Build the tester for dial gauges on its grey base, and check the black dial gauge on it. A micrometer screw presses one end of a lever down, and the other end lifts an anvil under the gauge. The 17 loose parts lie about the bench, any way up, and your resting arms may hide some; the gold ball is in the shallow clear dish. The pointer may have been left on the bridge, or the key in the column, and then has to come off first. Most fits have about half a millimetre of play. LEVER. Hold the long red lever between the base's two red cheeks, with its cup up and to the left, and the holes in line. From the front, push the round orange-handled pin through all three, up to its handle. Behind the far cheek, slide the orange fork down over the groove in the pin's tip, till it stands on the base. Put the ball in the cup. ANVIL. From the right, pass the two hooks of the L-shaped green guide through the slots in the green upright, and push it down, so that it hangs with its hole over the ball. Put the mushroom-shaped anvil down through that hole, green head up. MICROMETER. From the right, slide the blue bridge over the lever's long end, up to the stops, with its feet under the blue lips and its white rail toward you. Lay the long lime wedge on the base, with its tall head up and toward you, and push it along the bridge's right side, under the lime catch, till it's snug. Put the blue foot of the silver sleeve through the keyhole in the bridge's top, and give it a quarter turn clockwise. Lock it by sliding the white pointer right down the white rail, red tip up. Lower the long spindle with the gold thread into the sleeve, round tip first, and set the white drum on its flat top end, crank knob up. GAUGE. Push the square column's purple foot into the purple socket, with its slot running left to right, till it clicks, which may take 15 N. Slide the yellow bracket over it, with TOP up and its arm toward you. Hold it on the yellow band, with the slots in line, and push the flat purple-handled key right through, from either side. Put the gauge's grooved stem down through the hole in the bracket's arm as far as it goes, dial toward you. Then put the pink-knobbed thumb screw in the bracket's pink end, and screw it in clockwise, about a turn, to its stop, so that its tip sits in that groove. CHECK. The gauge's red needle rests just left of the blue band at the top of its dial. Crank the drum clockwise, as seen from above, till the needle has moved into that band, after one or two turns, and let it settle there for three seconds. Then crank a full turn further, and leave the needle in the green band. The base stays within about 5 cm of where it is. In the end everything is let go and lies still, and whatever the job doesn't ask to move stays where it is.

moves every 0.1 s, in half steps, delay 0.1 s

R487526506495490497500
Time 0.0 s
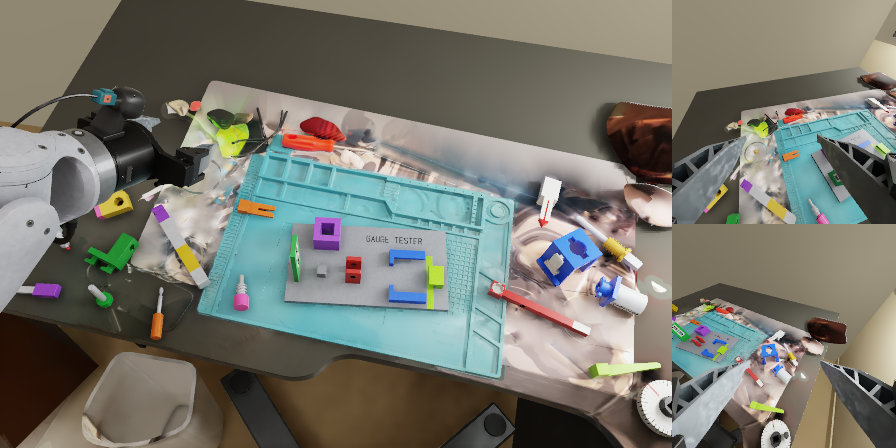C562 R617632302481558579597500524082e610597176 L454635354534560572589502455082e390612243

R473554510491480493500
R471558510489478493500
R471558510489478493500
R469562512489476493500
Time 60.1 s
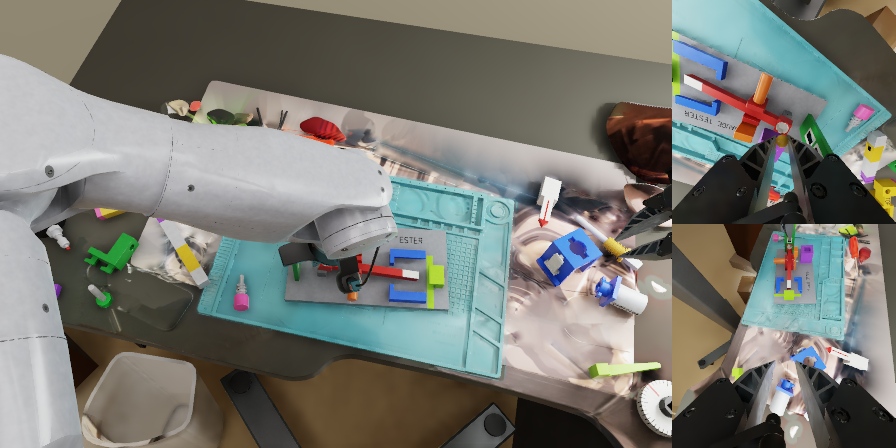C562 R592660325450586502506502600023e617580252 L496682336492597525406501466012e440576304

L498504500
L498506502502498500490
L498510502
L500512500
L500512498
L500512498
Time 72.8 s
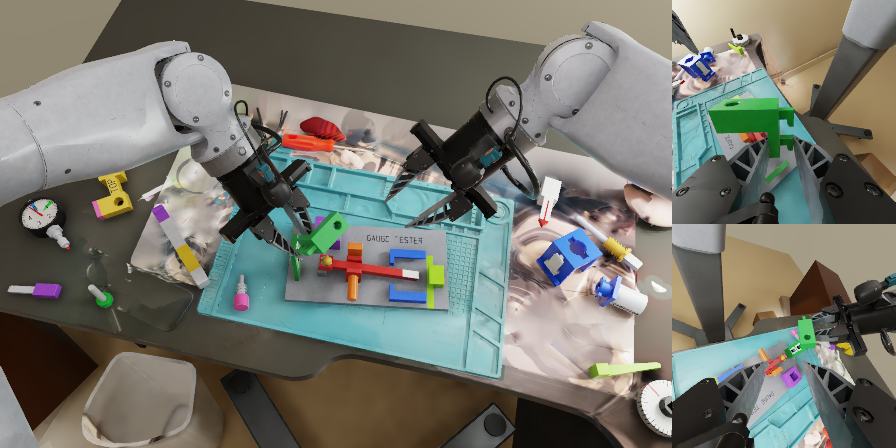C562 R518650333430566473434454560039e590586281 L492666328551576460433506426024e419583296

L540500497492504489490
L538502495495504491490
L530500496495502495490
L524498497497502494490
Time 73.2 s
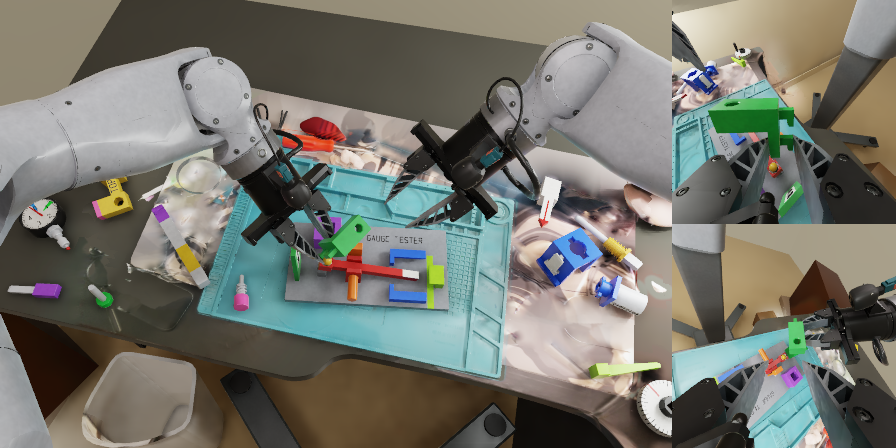C562 R518650333430566473434454560039e590586281 L499666327555570455432507427024e423586299

L520500497497502494490
L516500498
L514500500497502496490
L512498500
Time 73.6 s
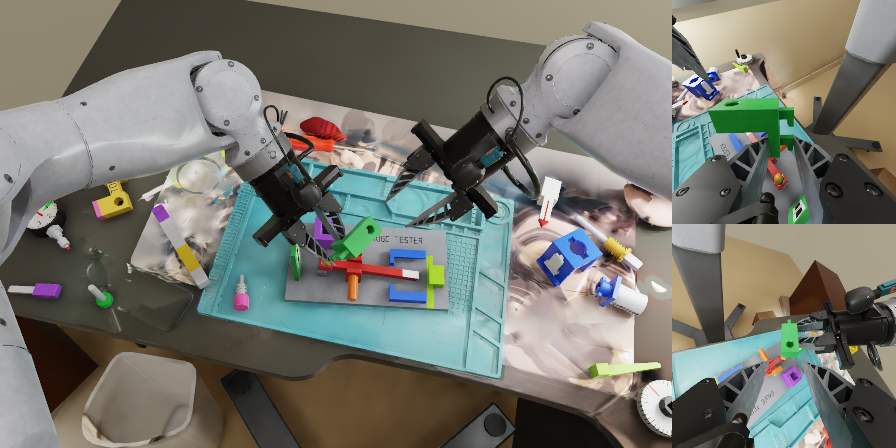C562 R518650333430566473434454560039e590587281 L502666326557568453431508428024e425587300

Re506510497 L510500499
Re506510497 L512498498498500498490
L512498498497502496490
L506500499
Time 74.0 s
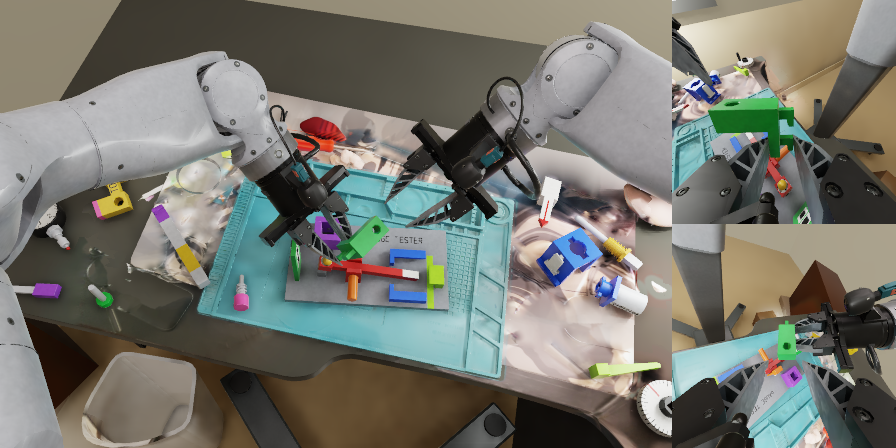C562 R519650333430566473434455560039e590588281 L504666326557566452431508428024e427587301

Le506490503
Le504490501
hold
hold
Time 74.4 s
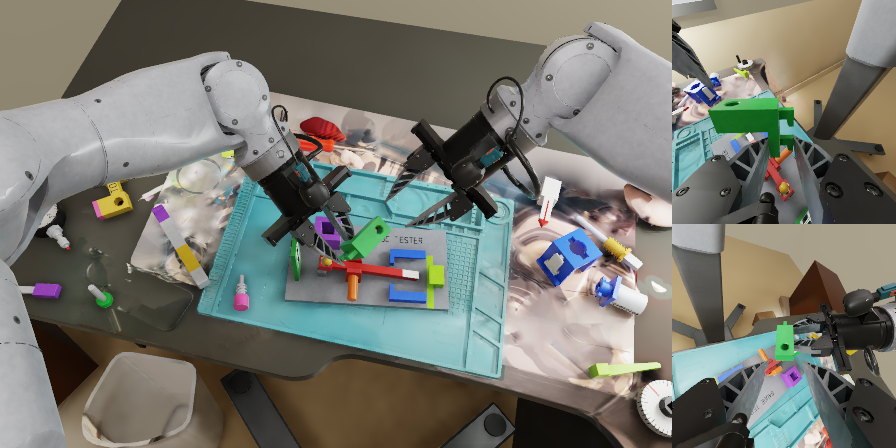C562 R518650333430566473434454560039e590588281 L504666326557566452430508429024e428587301

hold
hold
R489510493502500500500
R478518489
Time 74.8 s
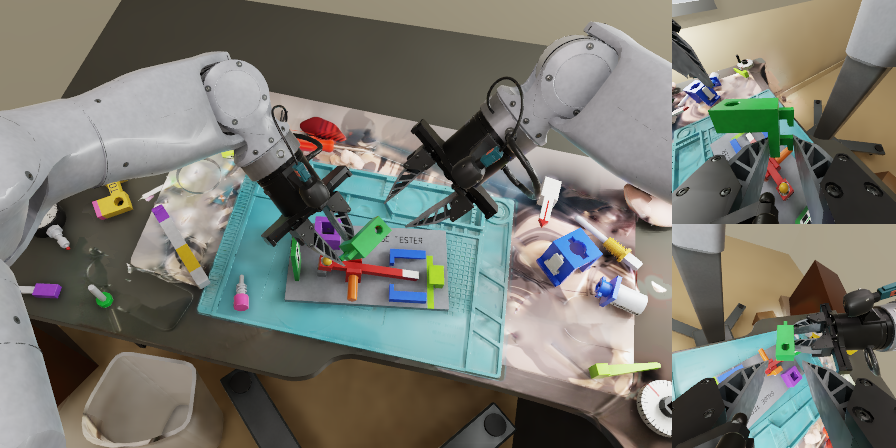C562 R518651333430566474434454560039e590588281 L504666326557566452430508429024e428587301

R475518481500500498500
R486514486
R488510489
R489510495
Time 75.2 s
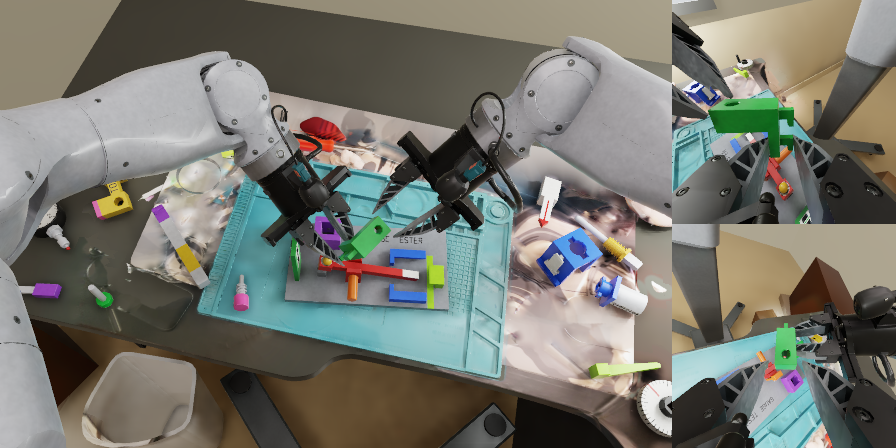C562 R514653331430567474434454560039e591589281 L504666326557566452430508429023e428587301

R487512494
R489512491e502518500
R489510491e504520497
R489506493
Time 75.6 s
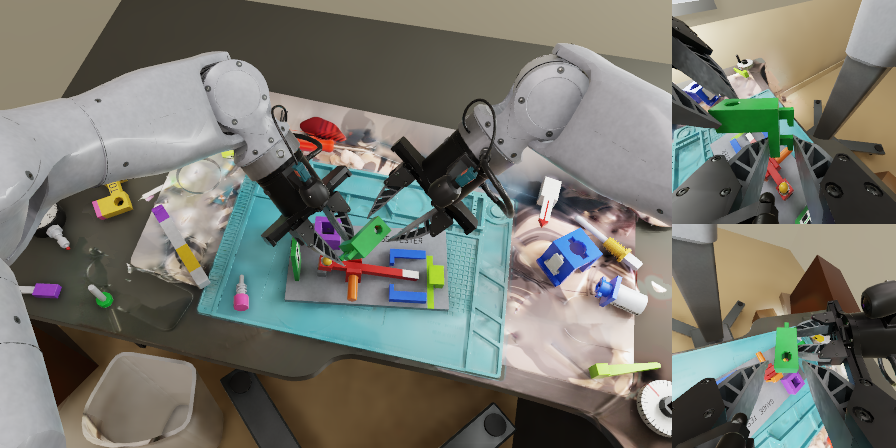C562 R513656330431567474434455560039e590590281 L504666326557566452430508429023e428587301

R491506495
R491506495
R491504495500498500460
R495502497500498500460
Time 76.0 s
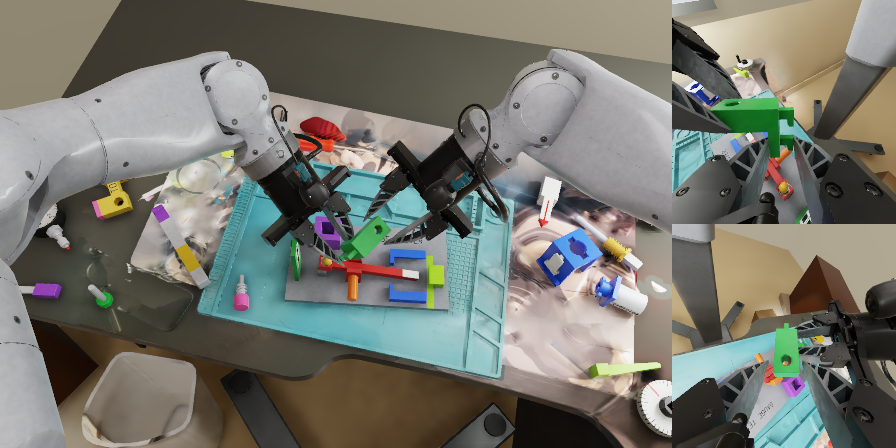C562 R511657330430567474434454560026e591592281 L504666326557566452430508429023e428587301

R497500496500500500474
R497500496500500500474
R498500498500498500474
hold
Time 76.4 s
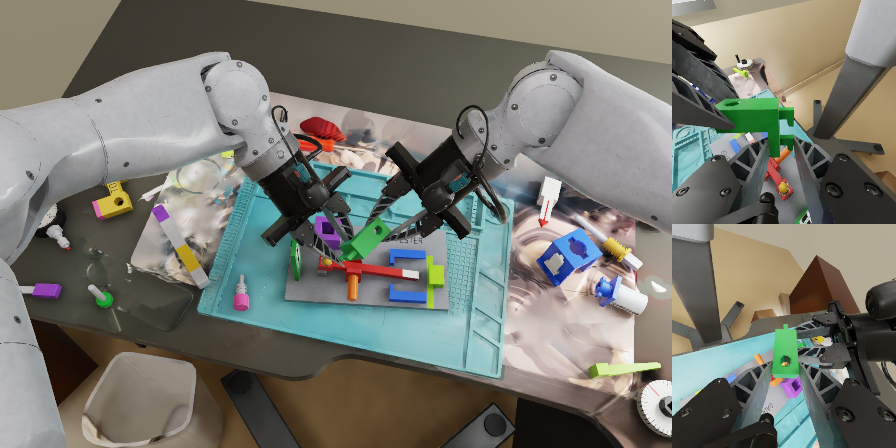C562 R511657330430567474434454560026e590592281 L504666326557566452430508429023e428587301

hold
hold
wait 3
L500498500500500500514
L500498500500500500510
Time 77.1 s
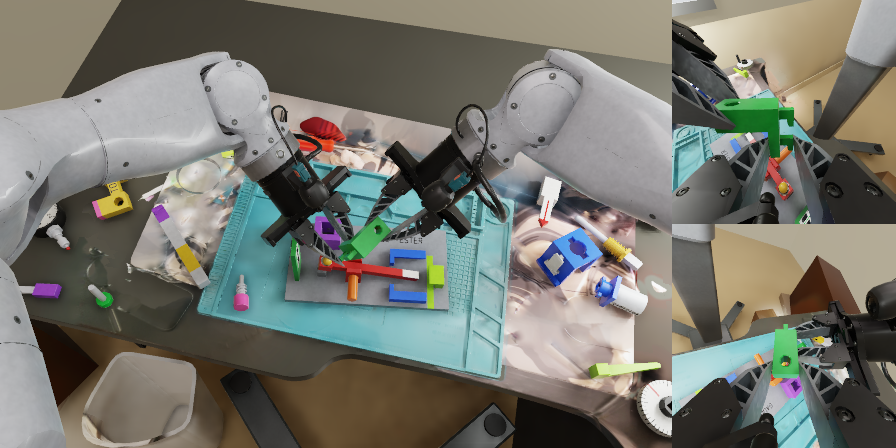C562 R511657330431567474434455560026e590592281 L504666326557566452430508429024e428587301

L500500502500500500508
L500502500
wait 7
L487486510
R500500500 L476474519
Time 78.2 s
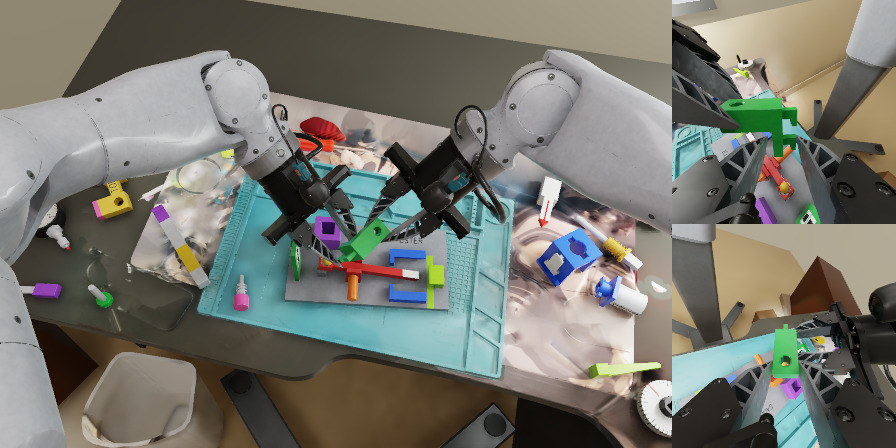C562 R511657330431567474434455559026e590592281 L503666326557566451430507429033e427586301

L462462533502496500500
L451460537502494500500
L460470532502494500500
R496506501496510499490 L455486526504490501500
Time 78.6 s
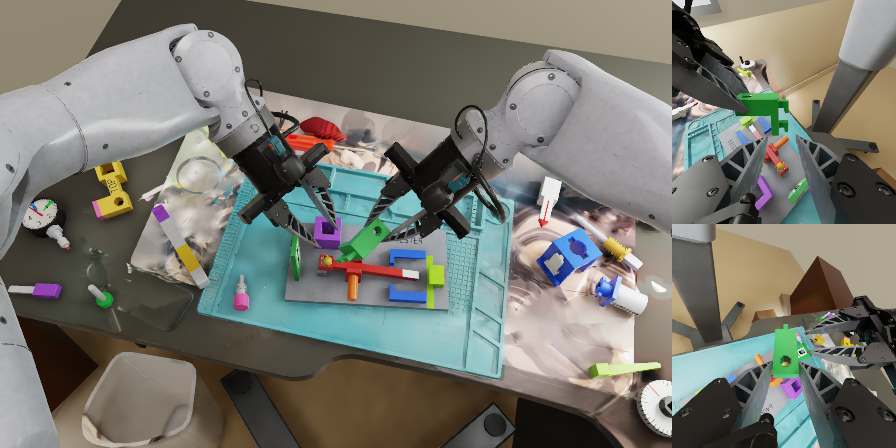C562 R511657330431567474434455559026e590592281 L495659332558566453432507427033e424585299

R492512501490520497490 L443496524503484504500
R492516499488522498490 L431500526503482506500e469482480
R492516499488522498490 L429502526503482506500e471482482
R492516497487522496490 L427500526503482506500
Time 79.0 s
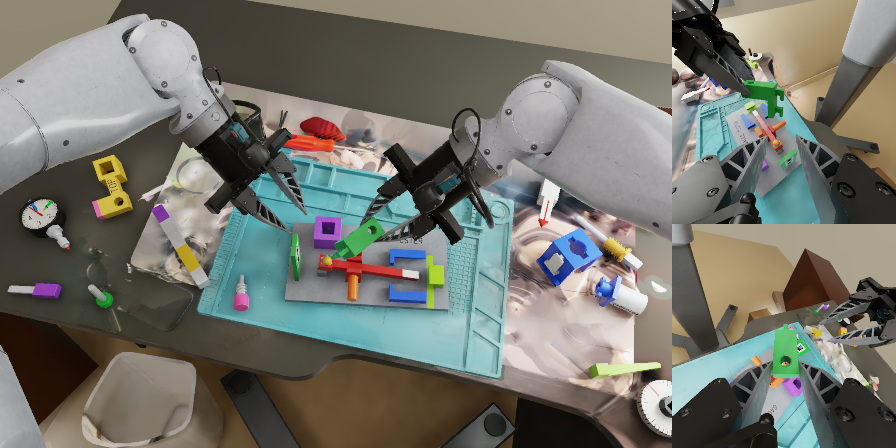C562 R509659331428566480444460572026e592592280 L484659337561569460440507420033e419583296

R492516497487522496490 L429502526503480504500
R490516497486522498490 L429504524503480506500
R490516499486522498490 L427504526501480506500
R492516499487522496490 L429502526501480506500
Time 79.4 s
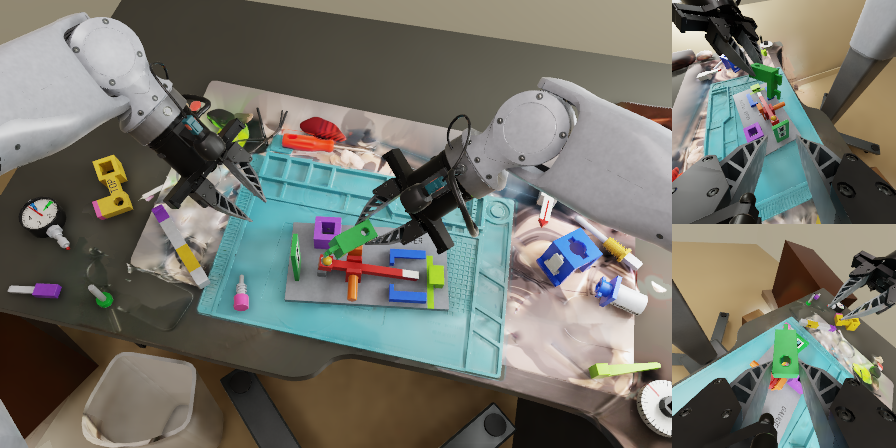C562 R507662332426566486456469584026e593593279 L470659342563572470451506413033e413582292

R492516497487522496490 L429504524503480506500
R490516497488522498490 L427504524503482506500
R490516497488522498490 L429502526503482506500
R492516497485522496490 L429504524503480504500
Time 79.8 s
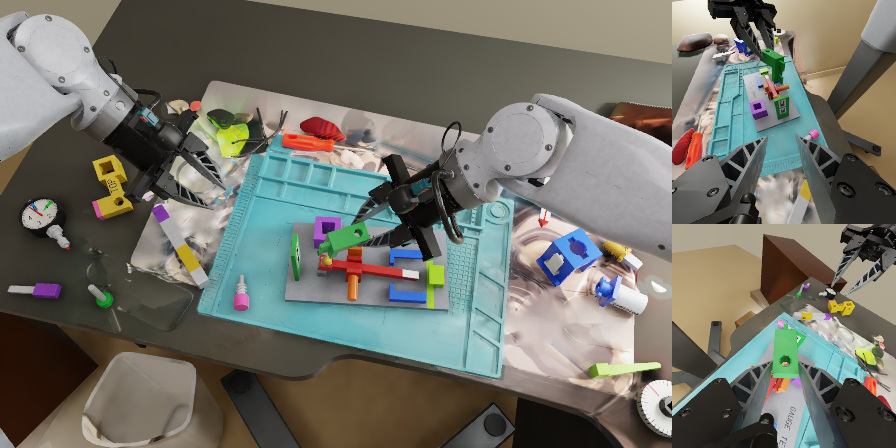C562 R505664333426567493471477593026e595594278 L456660347564574479462506408033e410582289

R492516497485522496490 L426504522501480506500
R490516499488520498490e505514495 L426506522501480506500e495496495
R490516497488520498490e505516495 L435504523501482504500e498496498
R490512497490520497490 L436504521501484506500
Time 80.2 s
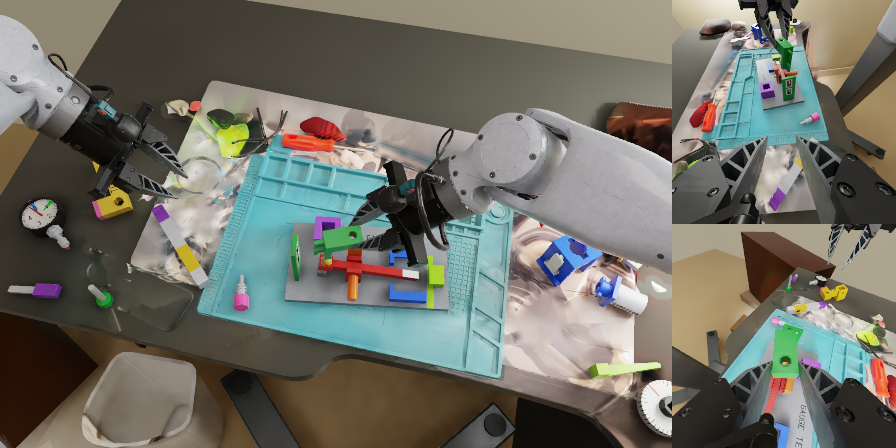C562 R504667333427569499486487598026e595595277 L442660352564576488475506403033e408583287

R492508497492514499490 L450504517503488506500
R494506497492510499490 L459504510501490504500
R494506499494510499490 L467504509500492502500
R492512497494510499490 L482502504
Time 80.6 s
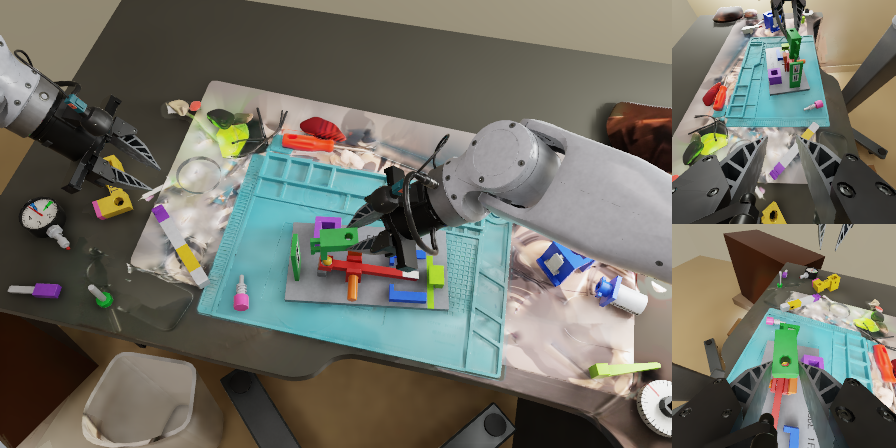C562 R503669334428570503496492600026e596597277 L434661354562578494482506402033e408583287

R490516497494510499490 L494502501
R490516497494508499490
R489512495496506501490
R492510497496504501490
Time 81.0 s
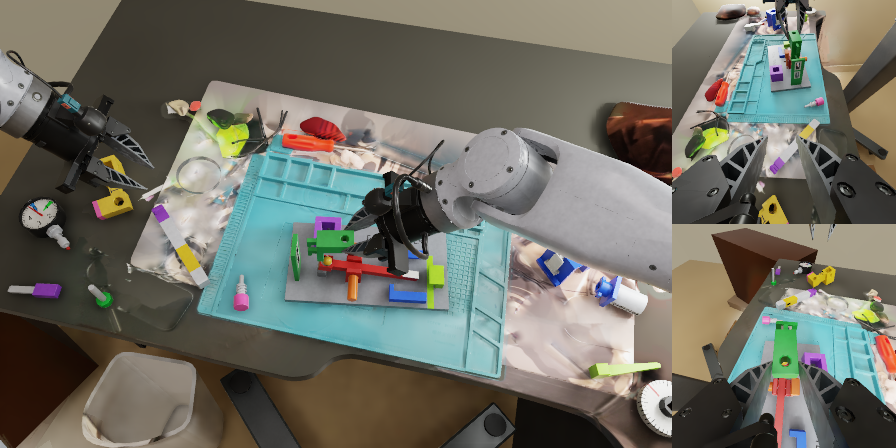C562 R501672334429570505503495600026e595598277 L433661355562578494483506402033e408584287

R493510495496504499490
R494510499496506499490 Le505488503
R492510497496506501490 Le506488503
R492508497
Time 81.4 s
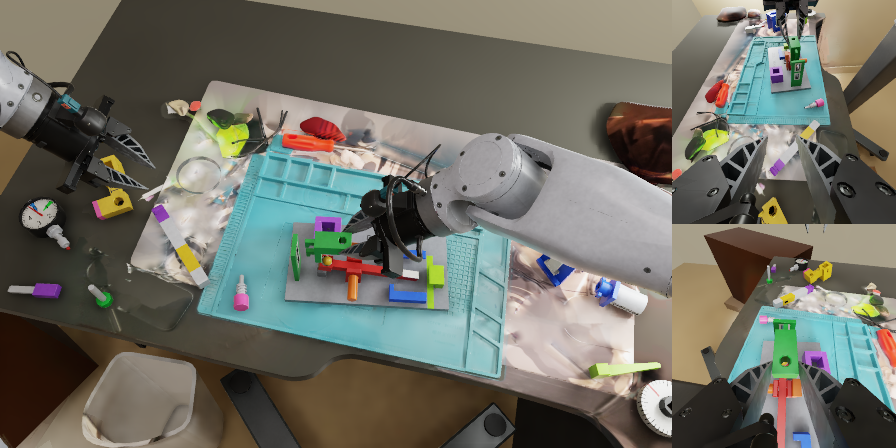C562 R501674334430571507507498600026e595599277 L433661354562578494483506402033e408583288

R495504495
R497500496
hold
hold
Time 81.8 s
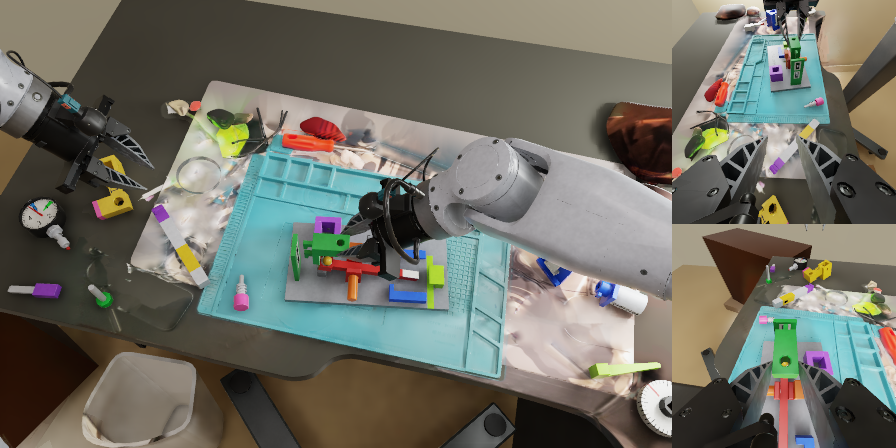C562 R500674334430571506507499600026e595599277 L433661355562578494483506402033e408583288

hold
hold
hold
hold
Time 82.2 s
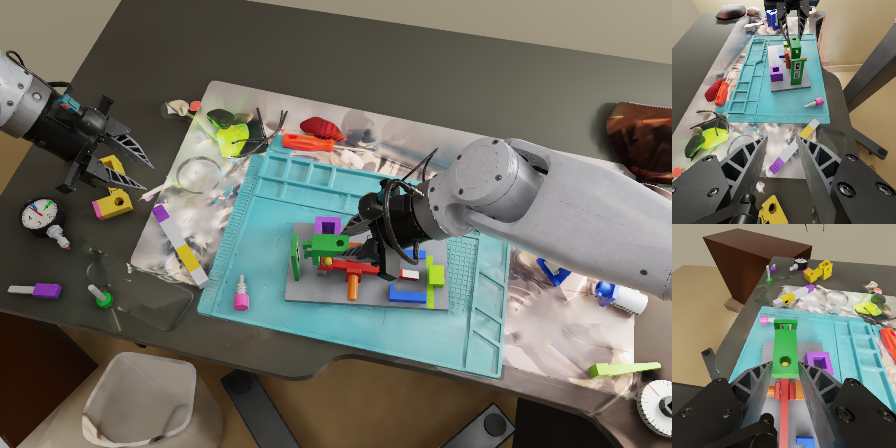C562 R500674333430571506507499600026e595600277 L433661355562578494483506402033e409582288

R498504500
R496508501
R496510501
R498512500
R498512500498500498490
R498514500
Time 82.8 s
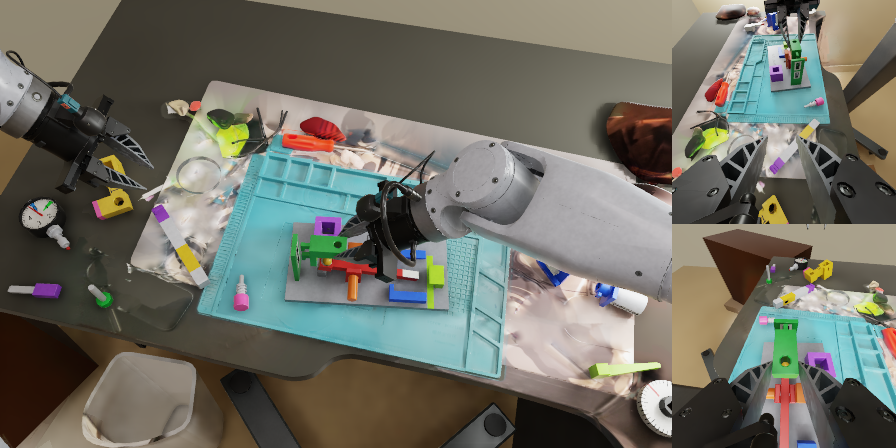C562 R499676333430571506507499600026e594600278 L433661355562578494483506402033e409582288

R498512500
R498514500
R498512500
R494510499
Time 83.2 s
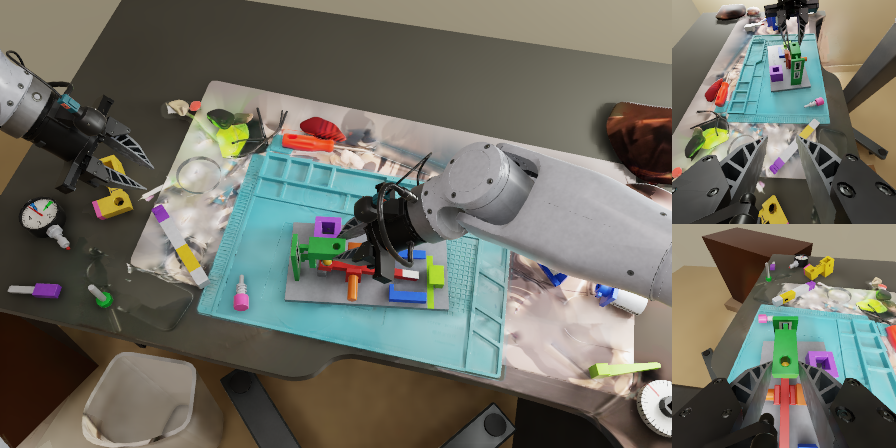C562 R498678334430571505507500600026e593601278 L433661355562578494483506402033e409582288

R492506499
R492504501
R492502501
R490502501
